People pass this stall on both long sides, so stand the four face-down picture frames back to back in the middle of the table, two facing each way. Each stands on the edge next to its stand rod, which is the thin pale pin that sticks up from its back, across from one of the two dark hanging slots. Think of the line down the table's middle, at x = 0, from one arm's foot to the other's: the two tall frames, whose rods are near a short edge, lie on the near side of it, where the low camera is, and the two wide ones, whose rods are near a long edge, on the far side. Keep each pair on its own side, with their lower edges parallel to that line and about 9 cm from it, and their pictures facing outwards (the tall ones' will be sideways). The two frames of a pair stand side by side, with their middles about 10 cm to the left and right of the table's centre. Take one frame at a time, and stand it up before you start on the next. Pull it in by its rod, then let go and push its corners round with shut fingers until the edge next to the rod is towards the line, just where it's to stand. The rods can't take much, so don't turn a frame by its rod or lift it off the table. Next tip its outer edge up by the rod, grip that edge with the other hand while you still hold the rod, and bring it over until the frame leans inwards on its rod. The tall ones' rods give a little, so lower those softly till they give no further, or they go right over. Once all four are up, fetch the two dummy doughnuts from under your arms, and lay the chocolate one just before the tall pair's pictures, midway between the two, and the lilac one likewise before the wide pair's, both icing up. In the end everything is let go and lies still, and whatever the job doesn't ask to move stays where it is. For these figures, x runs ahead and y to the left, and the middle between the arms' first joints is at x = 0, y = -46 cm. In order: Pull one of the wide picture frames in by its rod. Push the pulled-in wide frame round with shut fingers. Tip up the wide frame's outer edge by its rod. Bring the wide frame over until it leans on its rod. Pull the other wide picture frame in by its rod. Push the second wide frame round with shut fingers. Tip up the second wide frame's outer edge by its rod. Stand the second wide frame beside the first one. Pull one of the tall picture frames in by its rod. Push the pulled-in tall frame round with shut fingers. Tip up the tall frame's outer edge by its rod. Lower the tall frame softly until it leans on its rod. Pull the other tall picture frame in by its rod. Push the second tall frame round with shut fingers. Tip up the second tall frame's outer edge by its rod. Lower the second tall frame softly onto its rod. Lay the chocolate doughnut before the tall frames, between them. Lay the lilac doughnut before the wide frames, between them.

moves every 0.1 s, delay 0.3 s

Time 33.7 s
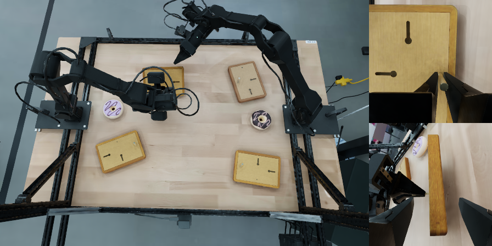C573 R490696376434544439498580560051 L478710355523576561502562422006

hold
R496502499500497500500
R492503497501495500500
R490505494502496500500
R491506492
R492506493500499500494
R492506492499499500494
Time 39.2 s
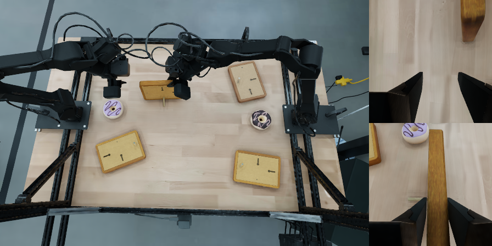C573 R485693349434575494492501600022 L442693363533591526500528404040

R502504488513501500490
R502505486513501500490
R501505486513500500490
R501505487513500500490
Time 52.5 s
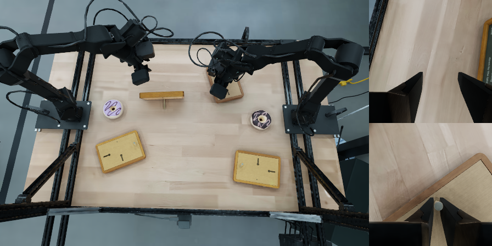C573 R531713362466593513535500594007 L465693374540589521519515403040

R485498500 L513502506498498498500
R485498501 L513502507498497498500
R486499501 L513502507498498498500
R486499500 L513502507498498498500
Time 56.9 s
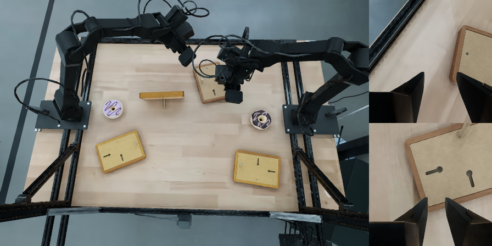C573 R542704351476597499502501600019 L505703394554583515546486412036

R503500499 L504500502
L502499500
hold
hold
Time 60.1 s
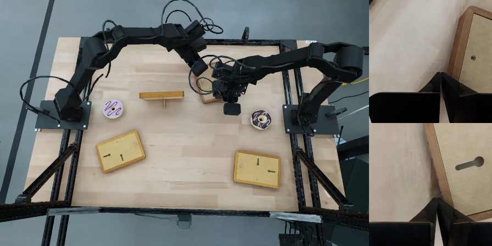C573 R544718344485599497499503600000 L512718389540591506550483415000

R509500510501500503500 L491501489493494505500
R508500511500500503500 L493500489493494505500
R507500511500500503500 L493501488493494505500
R506500512500500503500 L493501488493494504500
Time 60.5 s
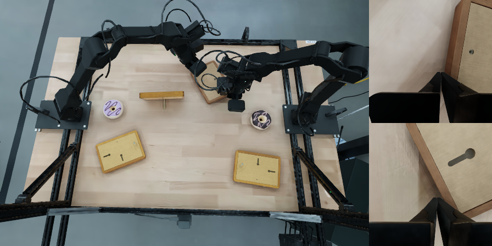C573 R548718348482598498499502600000 L508719385533594500559480422000

R505500512501499503500 L494501487494494502500
R506500512500499503500 L494501487495495500500
R506500513500500503500 L495500487495495499500
R504499513 L496501487496496499500
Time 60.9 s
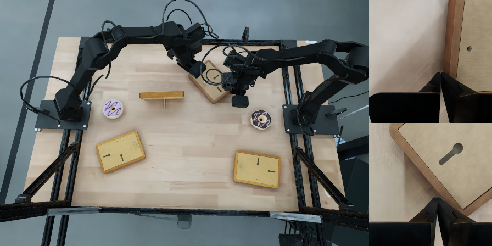C573 R551718353478598498499502600000 L505719380528596494566477429000

R503500513501500503500 L496500487497498498500
R503500514501499503500 L497501487497499498500
R502500514500500503500 L498501486496499498500
R501499514500500503500 L498500486496498498500
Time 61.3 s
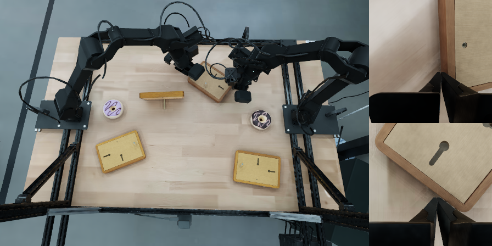C573 R553718357475597498499502600000 L503719374530595491570472434000

R501500514 L499500486496499498500
R500499514501500503500 L500500486497499498500
R499499514500500503500 L501500486497499499500
R498499513500500503500 L502500486497499499500
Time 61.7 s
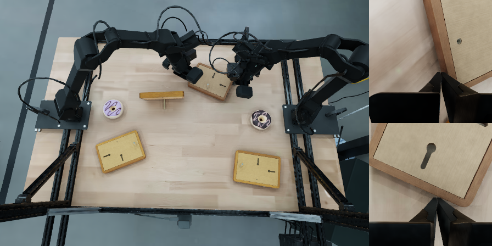C573 R553718363471596498499502600000 L502719369532594487570467437000

R497499514500499503500 L502500486496499498500
R497499514500499503500 L504500486496499498500
R496499513501500503500 L505500486497499498500
R498500508 L503500493
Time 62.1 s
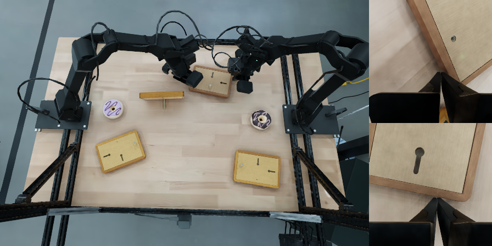C573 R553717368467595498499502600000 L502719363534592483570463439000

R498500503 L500500498
R500495500 L499495499
R502489501 L498491499
R503486501 L497489499
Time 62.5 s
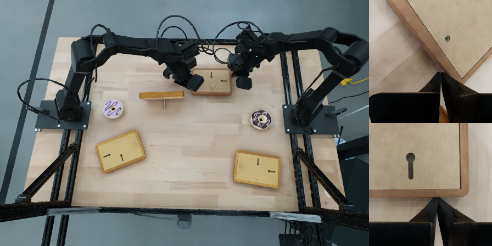C573 R553717372465594499499501600000 L504719359536591481570460441000

R504486502500499501500 L498488499
R500489498500499500514 L498488499499500499514
R495491495500500499507 L499488500499500499505
R491495492500500499507 L500489502498502497500
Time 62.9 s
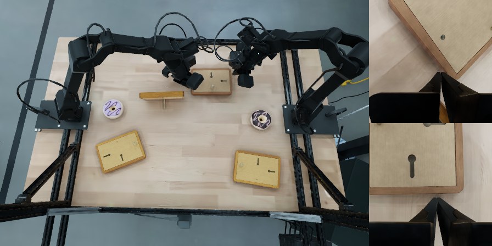C573 R553713372464593498499501600000 L503715359536591481570460441000

R490499491 L501489504498503495500
R490500491500500499506 L503491507498505493508
R490500490500500498505 L505492508498506492509
R490500490500500498508 L507493509498506491510
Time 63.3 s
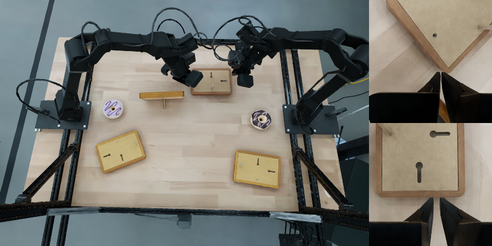C573 R551711369465594498498501600007 L503710360540589478567456441000

R490500491500500498505 L506495509498506491506
R490500491499501498508 L506496510498506491508
R489500491500500498506 L506496510498506492505
R489501491500500498508 L506495509497507492508
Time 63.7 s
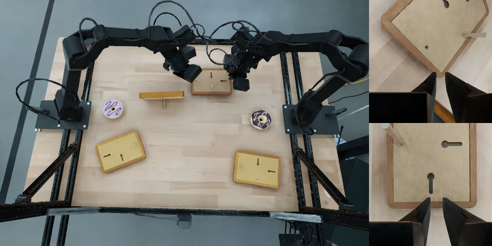C573 R547711365468595498498501600016 L506708363548583472557447438012

R490501490500500498505 L506494509497507491506
R490500490500500499508 L506495509498506491508
R490500491500500498506 L506495510498506491505
R489500491500500498508 L507495509498506491508
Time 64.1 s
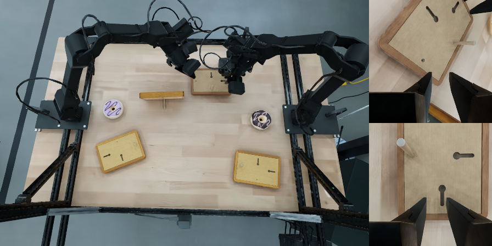C573 R543711361470596498498502600024 L508706367555576464544438435022

R490500491500500499505 L506495510497506492506
R494501494 L503497506498504495500
R494500495500500499506 L503497504499504495506
R494500495500501498506 L504498506499504494505
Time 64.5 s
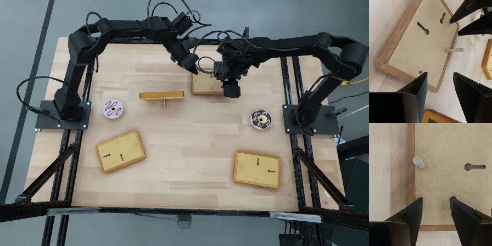C573 R539711358473596498498502600033 L511704371561567457531431435031

R493499493 L504497505498504494500
R494501494 L504497506499504495505
R493501496 L503497505499504495505
R493500497 L503497505499503495500
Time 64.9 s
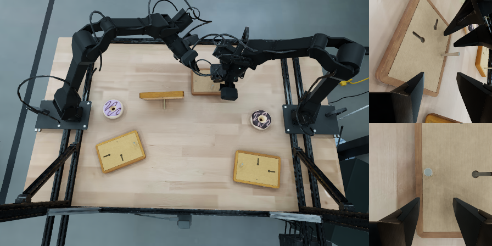C573 R537711355474597498499502600038 L513703373563561453522427435037

R494500497500500499500 L503498504499502496500
R494500498 L502498505499502497506
R494501499 L502498504499503497506
R495500500 L502499504499503497500
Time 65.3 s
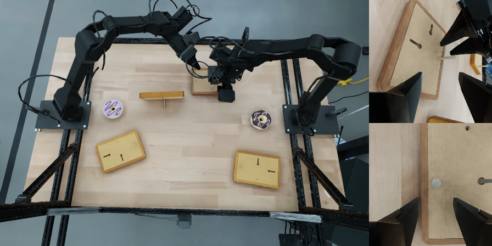C573 R534711354475597498499502600038 L514702374565557449515425436041

R495500500 L502498503499502497500
R495500500 L502499502499502497500
R495501500 L502498503499502497500
R496501500 L502498503499502497505
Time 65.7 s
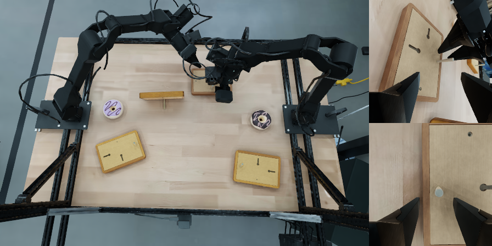C573 R532711354475597498499502600038 L515702376565553446509424436047

R495500500 L502499503499502498505
R495501500 L502499504499502498500
R495500500 L502499504499502497500
R496501501 L501499504499502497500
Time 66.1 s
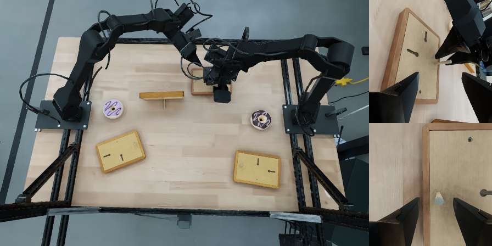C573 R531712354476597498499502600038 L516701377566550444505422437051

R495500500 L502499503499502497500
R497501500 L501498503
R498500500
hold
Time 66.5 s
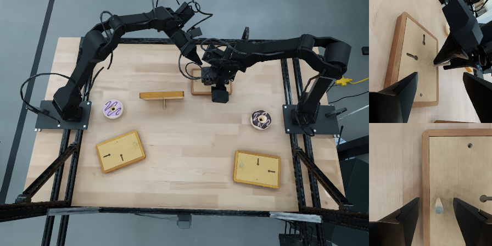C573 R529712354476597498499502600038 L517700378566546441500421438051

hold
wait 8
R500500502500499501490
R502502502500498500490
R503502502499499500465
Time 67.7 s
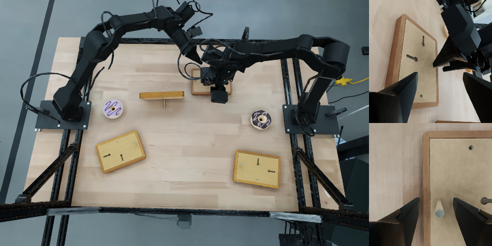C573 R529712354476597498499502600038 L517700378566546441499421438051

R501501500500499500470
R500501499500500500483
R501500500500500500493
R501501500499500499494
